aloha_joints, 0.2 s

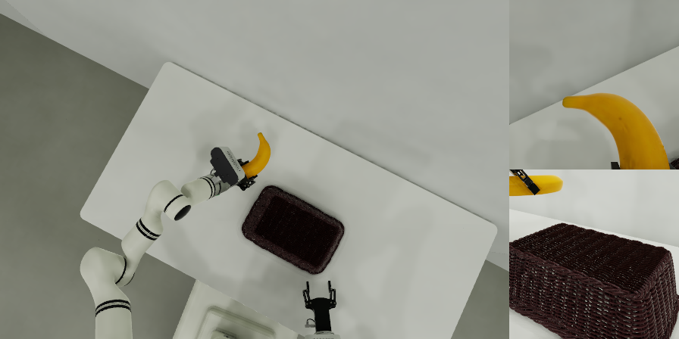R joints -39 107 -133 -108 28 5 -31, 269 -140 78, 79 33 -51, 41 -91 5, 58. L joints -37 -92 97 74 -58 -64 15, 505 186 163, 49 -36 -80, -59 -81 0, 41. Camera 392 124 1292, 11 4 -99, 38 -92 0
[-0.648, -1.609, 1.689, 1.286, -1.020, -1.112, 0.267, 0.69, -0.675, 1.864, -2.326, -1.878, 0.492, 0.089, -0.547, 0.98]

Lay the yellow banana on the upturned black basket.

[-0.678, -1.603, 1.695, 1.251, -1.136, -1.148, 0.432, 0.00, -0.675, 1.864, -2.326, -1.878, 0.492, 0.089, -0.547, 1.00]
